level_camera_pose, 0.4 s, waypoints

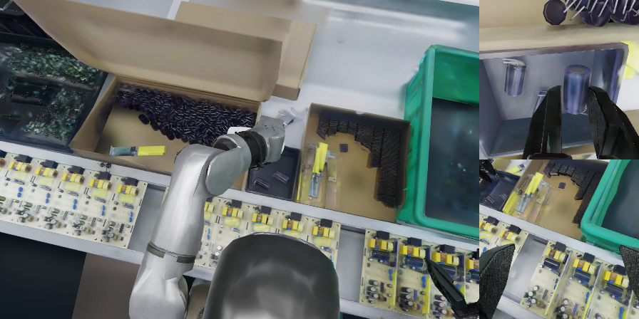R 326 517 41, -17 61 78, 98 6 17, 82. L 53 705 291, 3 99 14, 25 -14 96, 17. Camera 766, -1 93 37, 100 1 0
R582629260483561578598506517082 L513676323503599514525486596017

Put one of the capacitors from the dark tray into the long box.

L514669321503599511524488596000
